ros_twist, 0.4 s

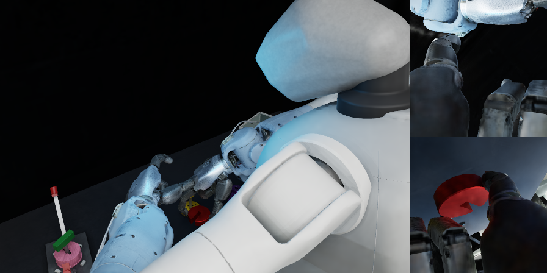R 355 75 76, -15 29 -95, -91 -41 2, 56, tips -60 -60 201, -58 -127 201, -27 -76 98, -7 -80 92, 11 -87 83. L 365 128 232, 9 -91 -39, 100 8 4, 75, tips -59 54 199, -59 142 200, -22 76 100, -3 78 94, 16 85 83. Camera -194 547 797, 63 -56 -55, -66 -75 0

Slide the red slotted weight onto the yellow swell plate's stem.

right_twist: {linear: {x: 0.191, y: -0.212, z: 0.188}, angular: {x: 0.02, y: -0.06, z: -0.54}}
right_gripper: {position: 0.040}
right_thumb: {thumb_x: 0.000, thumb_y: 0.000, thumb_z: 0.000}
right_index: {index_x: 0.000, index_y: 0.000, index_z: 0.000}
right_middle: {middle_x: 0.000, middle_y: 0.000, middle_z: 0.000}
right_ring: {ring_x: 0.000, ring_y: 0.000, ring_z: 0.000}
right_little: {little_x: 0.000, little_y: 0.000, little_z: 0.000}
left_twist: {linear: {x: 0.000, y: 0.000, z: 0.000}, angular: {x: 0.00, y: 0.00, z: 0.00}}
left_gripper: {position: 0.077}
left_thumb: {thumb_x: 0.000, thumb_y: 0.000, thumb_z: 0.000}
left_index: {index_x: 0.000, index_y: 0.000, index_z: 0.000}
left_middle: {middle_x: 0.000, middle_y: 0.000, middle_z: 0.000}
left_ring: {ring_x: 0.000, ring_y: 0.000, ring_z: 0.000}
left_little: {little_x: 0.000, little_y: 0.000, little_z: 0.000}
